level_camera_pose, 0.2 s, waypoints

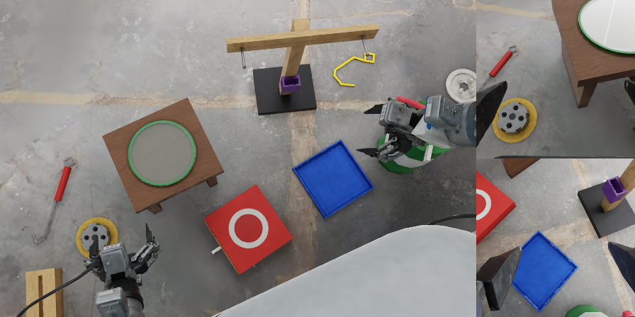R 258 907 284, -53 82 21, 24 -9 97, 80. L -240 958 87, -21 59 78, 97 3 24, 101. Camera 1200, 0 97 24, 100 0 0
R564727321447582521524491597080 L440740272479559578597503524101

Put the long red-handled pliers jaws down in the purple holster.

R574728324454587517520492598080
